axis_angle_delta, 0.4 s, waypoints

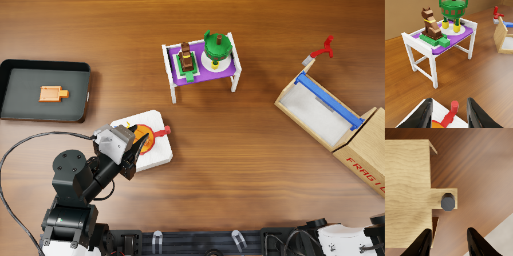R 102 -575 175, 18 -17 -97, -71 -70 -1, 33. L 239 140 200, 76 -58 -30, -61 -80 -1, 31. Camera 29 22 903, 30 0 -95, -1 -100 0

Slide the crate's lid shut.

right position: 0.7 -0.2 -1.4; rotation: -0.44 -0.89 0.15 0.1; gripper: 3.4
left position: 0.0 0.0 0.0; gripper: 3.0
